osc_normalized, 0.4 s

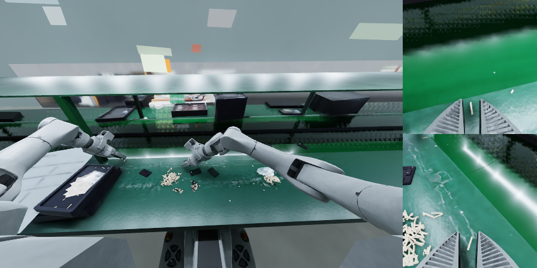R 400 140 27, 34 58 -74, 86 -50 0, 25. L 449 560 37, 48 -9 -87, -19 -98 -1, 24. Base. Camera -115 24 588, 84 1 -55, 0 -100 -1

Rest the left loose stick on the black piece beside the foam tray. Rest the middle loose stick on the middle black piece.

[0.002, 0.000, 0.002, 0.000, 0.000, 0.000, 0.59, 0.002, -0.004, -0.045, -0.004, -0.001, -0.001, 0.61, 0.000, 0.000, 0.000]
